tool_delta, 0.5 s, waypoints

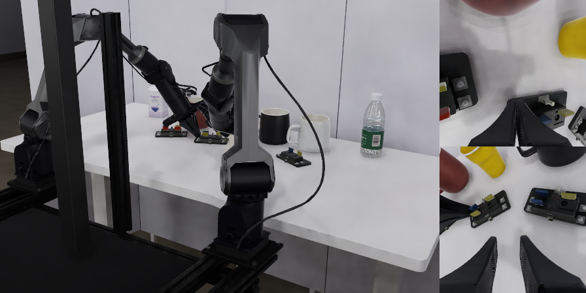R 9 425 1408, 5 62 78, 79 46 -41, 23. L -68 480 1561, 50 86 7, 86 -49 -11, 0. Camera 500, 0 32 95, 100 0 0

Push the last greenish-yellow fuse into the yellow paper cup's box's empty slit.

R482573435486469605501 L502502498499502501500
